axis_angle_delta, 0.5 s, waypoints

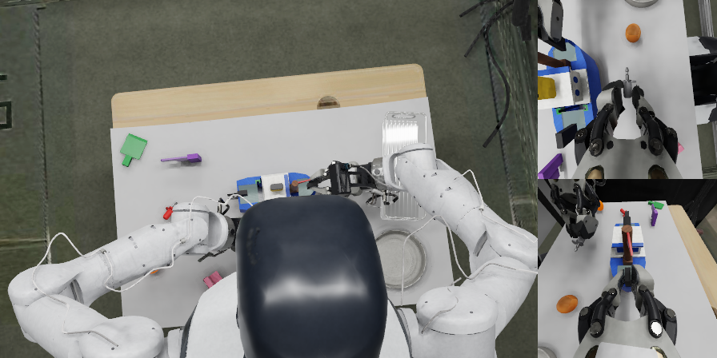R 322 -94 98, -1 94 -35, 100 1 0, 11. L 209 13 93, -7 -68 -73, -100 10 0, 13. Camera 93 29 1625, 16 -1 -99, -9 -100 0

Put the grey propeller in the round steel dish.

right rotation: 0.42 -0.15 -0.89 0.1; gripper: 0.0
left position: -4.3 -16.2 0.7; rotation: 0.20 0.00 -0.98 4.3; gripper: 0.0
